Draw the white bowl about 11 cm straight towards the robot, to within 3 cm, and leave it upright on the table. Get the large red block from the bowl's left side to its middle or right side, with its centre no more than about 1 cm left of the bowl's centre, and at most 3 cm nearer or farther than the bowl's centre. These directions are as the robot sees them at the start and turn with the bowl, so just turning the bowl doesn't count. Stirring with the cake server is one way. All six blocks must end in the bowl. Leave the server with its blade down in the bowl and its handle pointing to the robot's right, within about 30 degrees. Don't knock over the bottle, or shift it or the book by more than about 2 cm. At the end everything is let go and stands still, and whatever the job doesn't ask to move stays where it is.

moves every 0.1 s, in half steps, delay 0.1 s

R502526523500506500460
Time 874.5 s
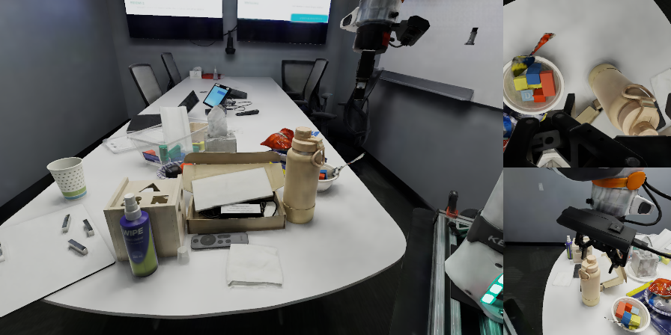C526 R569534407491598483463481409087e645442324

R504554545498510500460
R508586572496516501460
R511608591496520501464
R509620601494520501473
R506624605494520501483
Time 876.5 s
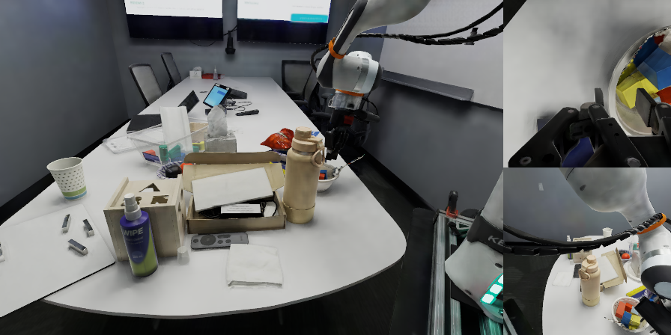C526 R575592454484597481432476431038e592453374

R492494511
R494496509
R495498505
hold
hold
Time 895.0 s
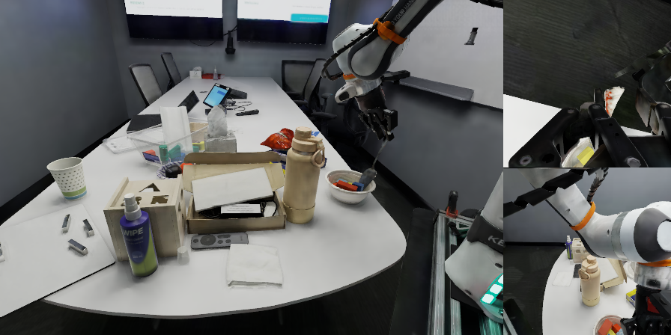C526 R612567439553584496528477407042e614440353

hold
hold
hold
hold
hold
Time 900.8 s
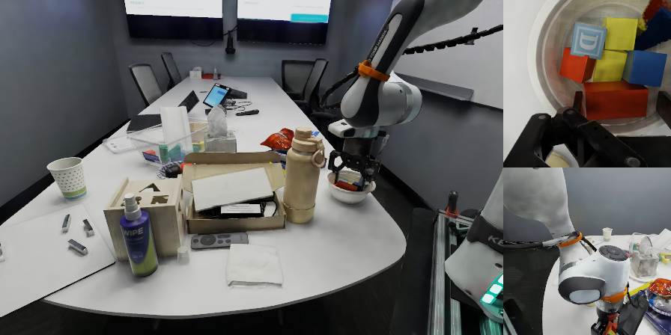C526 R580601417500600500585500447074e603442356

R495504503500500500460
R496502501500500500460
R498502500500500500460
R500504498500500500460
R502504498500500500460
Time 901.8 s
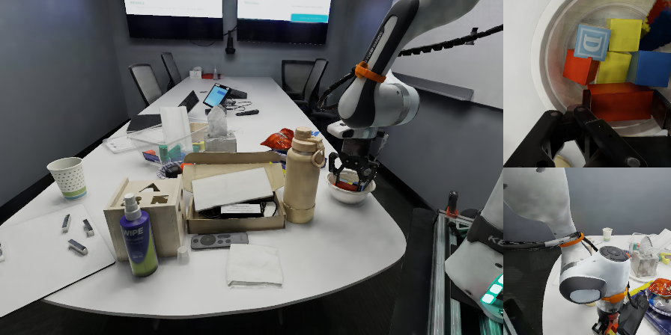C526 R579601418500600500585500447059e603443357

hold
R502478498
R502452498
R502430498
R497410491
R499416496499518504490
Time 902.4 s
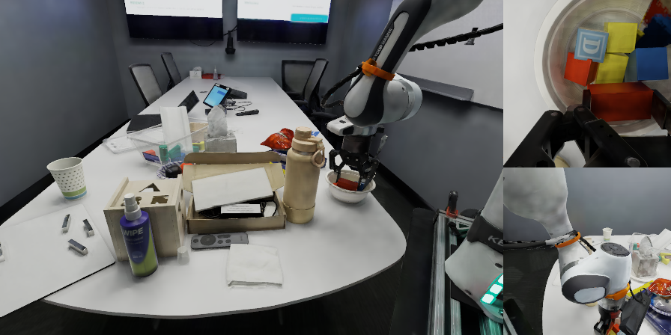C526 R580598419502600501586499449059e606442356

R504430503504532503490
R516454523506544501490
R525472541507550497490
R530484550505552495490
R531490558505554493490
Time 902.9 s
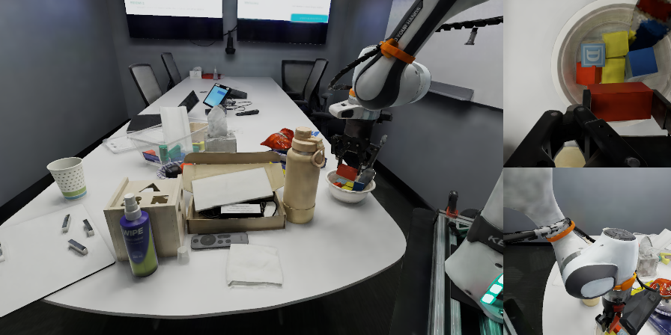C526 R580588425500600504572503431059e615439351

R525496543505578495490
R518500525503600496490
R512502510502616498490
R510500502502624500490
R508498499504628503490
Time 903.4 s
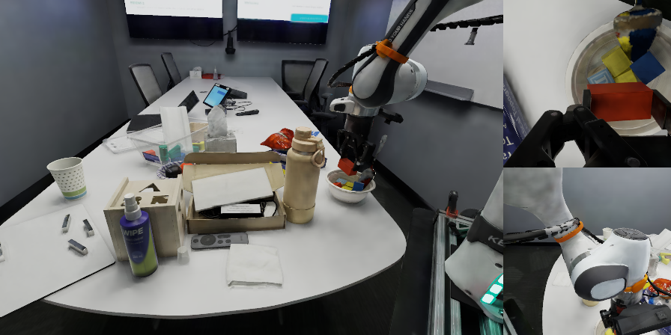C526 R582588430502600506528505404059e614440353

R508498499504630503490
R508510501504608501490
R508522501504586501490
R506534501502558498490
R506538503502536498490
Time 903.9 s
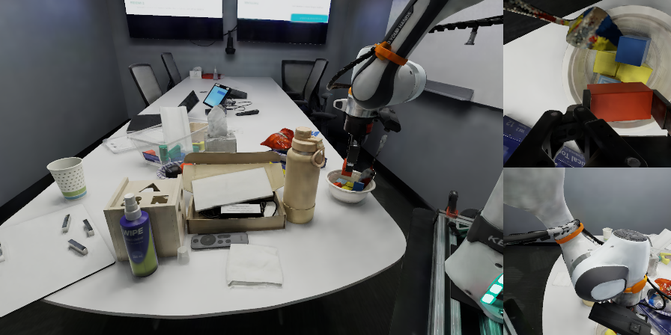C526 R583589430502600505461506408059e612440354

R504538501500524498490
R502534502500516498490
R502522502502512498490
R499518504502508498490
R499516504502508500490
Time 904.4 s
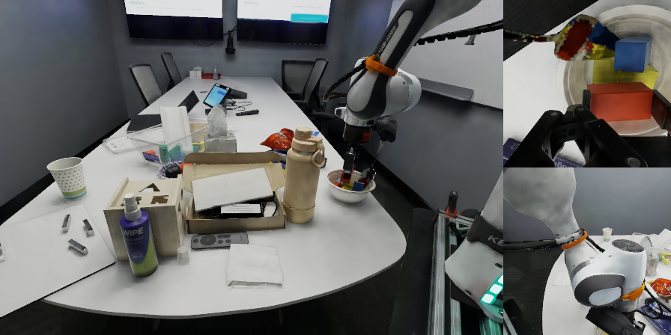C526 R583595430504600505451506413059e606442358

R499516504502506500490
R499518504
R501514504
R503508505
R503504505
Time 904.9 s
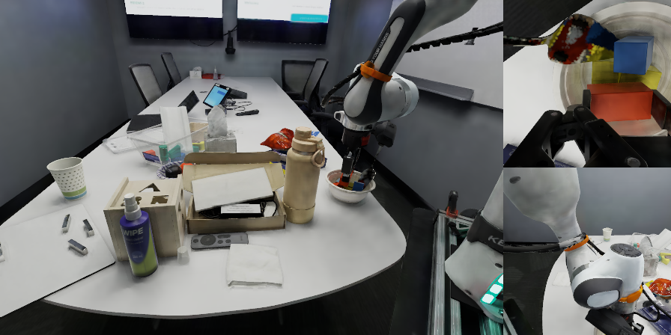C526 R583598430504600506449507414059e603443360

R503500505
R501500504
hold
hold
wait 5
R500500498498500500514
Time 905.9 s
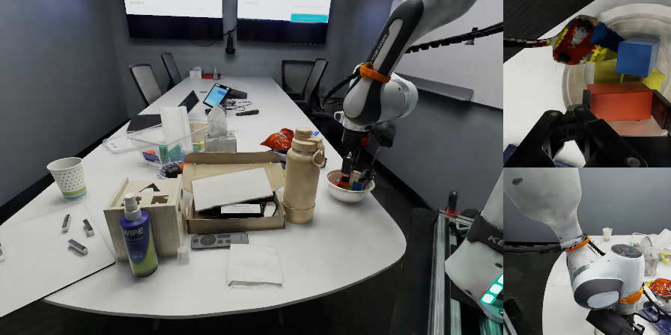C526 R583598430504600506449507414059e603444360

R500500498500500500511
R500500498500500500511
hold
hold
hold
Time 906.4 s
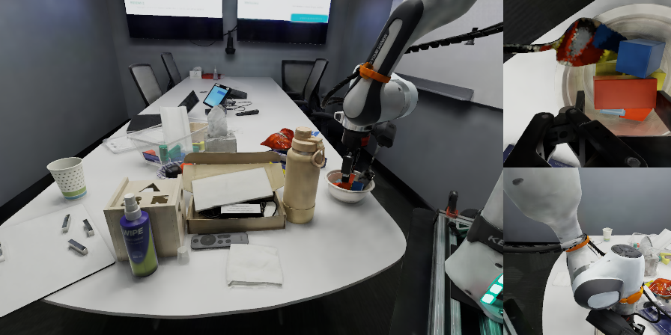C526 R583599430504600506449507414071e603443360

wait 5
R498464498
R497426495
R495380491498502500517
R493344485498504502517
R493334481497504504514
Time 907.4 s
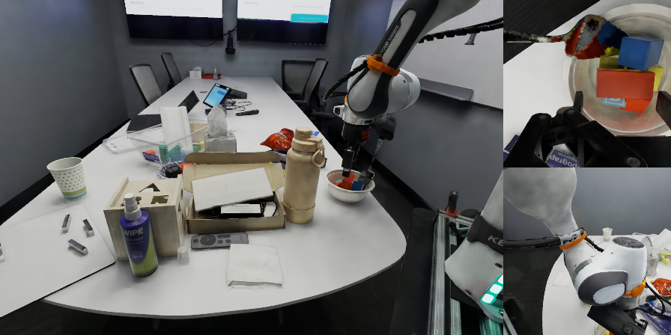C526 R583591431506600506451508413078e609442356

R496338477499504504505
R504386476
R509432481
R513468484
R513492486499504496500
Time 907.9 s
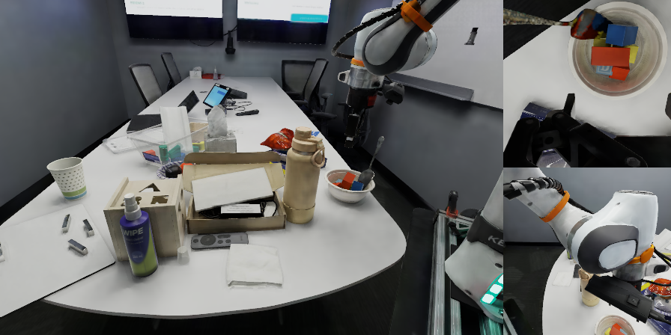C526 R580569430502600506450506413087e628438341

R513498486499504494500
R513500486499504494500
R510498490
R505496493
R503494496
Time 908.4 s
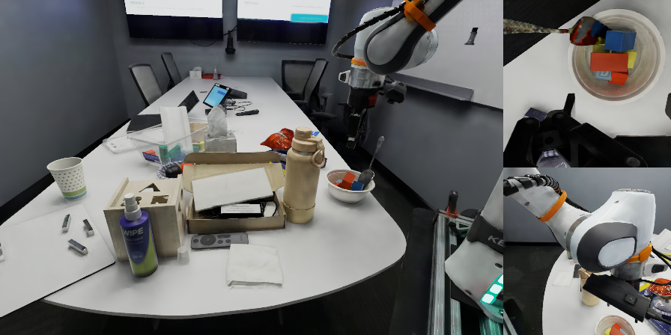C526 R582569429504600505449507414087e629438340

R502494498
R500496498
hold
hold
hold
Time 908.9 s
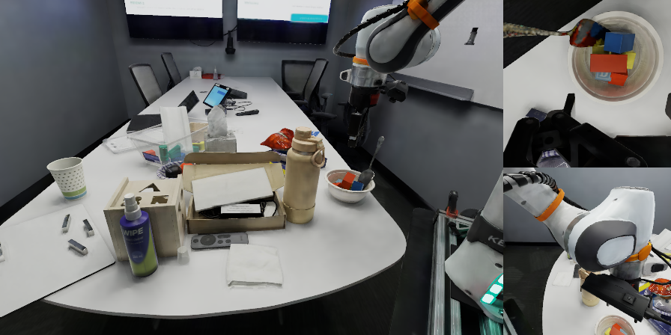C526 R582568428504600506449507414087e631438339

hold
hold
hold
hold
hold
